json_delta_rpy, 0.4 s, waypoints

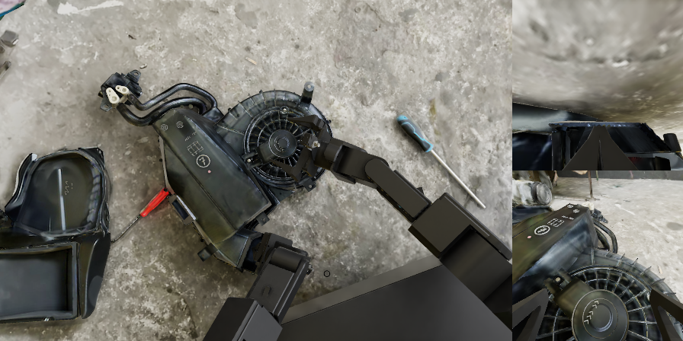R 558 63 175, 64 68 -36, 73 -68 0, 99. L 346 204 41, 34 40 -85, -77 64 -1, 0. Camera 373 196 1465, 11 -4 -99, -34 -94 0

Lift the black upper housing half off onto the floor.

{"right": {"position": {"x": -5.5, "y": -5.4, "z": -8.6}, "rotation": {"roll": -0.6, "pitch": 1.3, "yaw": -1.0}, "grip": 1.00}, "left": {"position": {"x": -1.3, "y": 1.5, "z": -2.0}, "rotation": {"roll": 0.5, "pitch": 0.4, "yaw": -0.1}}}
